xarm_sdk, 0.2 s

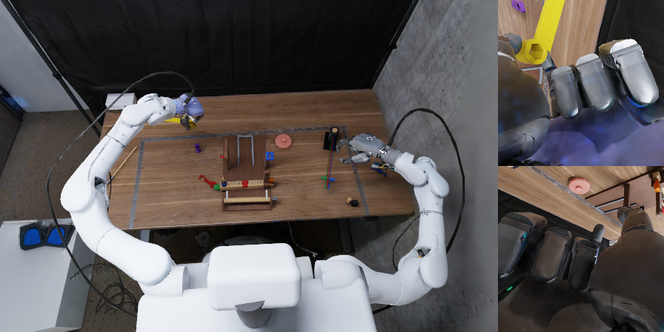R 491 -369 273, 15 39 -91, -95 -21 -25, 25, tips -60 -149 236, -57 -180 235, -27 -148 136, -6 -149 133, 15 -156 127. L 644 211 298, 14 32 -94, 85 -52 -5, 23, tips -53 156 228, -53 189 229, -23 156 128, -5 159 123, 14 165 116. Camera -113 17 1304, 48 -2 -87, -4 -100 0
right.set_servo_cartesian([490.5, -369.5, 272.8, -164.7, 19.4, -72.3])
right.set_gripper_position(229)
right.move_thumb(-59.9, -148.6, 235.6)
right.move_index(-56.8, -180.1, 235.3)
right.move_middle(-27.1, -148.3, 136.4)
right.move_ring(-5.8, -149.4, 133.4)
right.move_little(15.1, -155.8, 127.4)
left.set_servo_cartesian([643.5, 211.3, 298.1, -176.7, -20.4, 57.5])
left.set_gripper_position(210)
left.move_thumb(-52.8, 156.0, 227.7)
left.move_index(-52.9, 189.2, 228.7)
left.move_middle(-22.9, 156.3, 128.2)
left.move_ring(-4.6, 158.9, 123.4)
left.move_little(13.6, 165.1, 116.2)

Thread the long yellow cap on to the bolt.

right.set_servo_cartesian([490.5, -369.6, 272.6, -164.7, 19.4, -72.3])
right.set_gripper_position(237)
right.move_thumb(-59.5, -149.4, 235.4)
right.move_index(-56.6, -179.7, 235.2)
right.move_middle(-27.1, -148.2, 136.5)
left.set_servo_cartesian([632.9, 179.0, 309.9, -178.8, -19.4, 51.8])
left.set_gripper_position(0)
left.move_ring(-4.5, 158.7, 123.6)
